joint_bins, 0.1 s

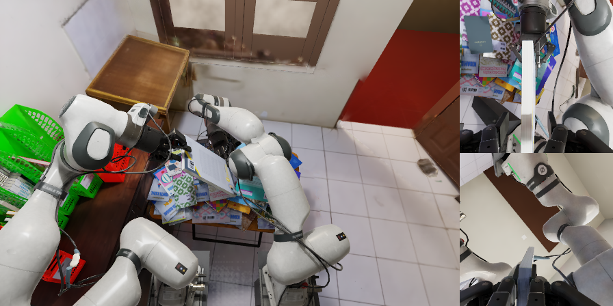R joints 23 65 1 -54 23 24 59, 354 26 273, -96 -26 11, 27 -74 61, 14. L joints -34 -71 39 -151 -1 104 -31, 293 171 452, 13 -65 -75, 26 -71 66, 52. Camera -151 20 1129, 56 0 -83, 1 -100 1

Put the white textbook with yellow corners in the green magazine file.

128 128 128 128 128 128 128 0 128 128 128 127 128 130 128 148
